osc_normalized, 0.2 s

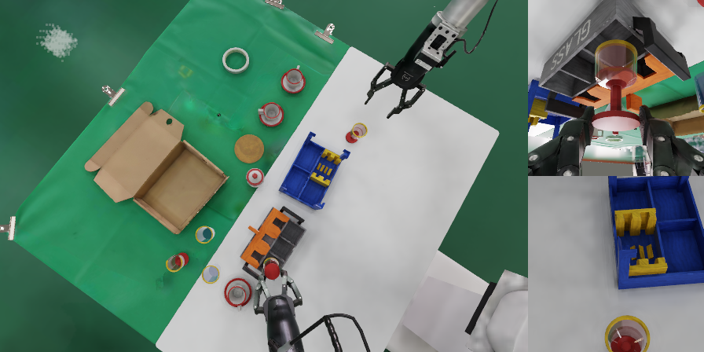R 297 -359 160, 1 49 -87, 100 -2 0, 68. L 301 190 137, 45 -46 -76, 71 70 0, 41. Camera 402 84 886, 8 -13 -99, -83 -55 0

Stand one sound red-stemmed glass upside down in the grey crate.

[0.001, -0.002, 0.000, 0.000, 0.000, 0.000, -0.14, -0.003, 0.003, -0.047, 0.012, 0.009, -0.001, 0.55]
